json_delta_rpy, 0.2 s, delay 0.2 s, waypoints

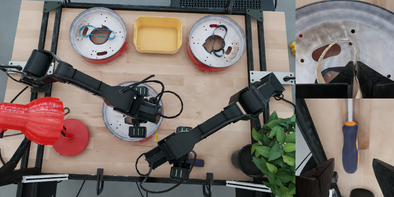R -286 -139 76, -23 -32 -92, 97 -15 -19, 48. L -132 28 75, -2 -26 -97, -100 1 2, 4. Camera -273 17 1012, 22 0 -98, 3 -100 1

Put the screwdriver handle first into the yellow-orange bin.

{"right": {"position": {"x": -11.3, "y": -23.3, "z": -37.4}, "rotation": {"roll": 0.7, "pitch": 0.1, "yaw": 0.2}}, "left": {"position": {"x": 0.1, "y": 1.9, "z": 8.5}, "rotation": {"roll": -0.2, "pitch": 0.3, "yaw": 0.3}, "grip": 0.21}}
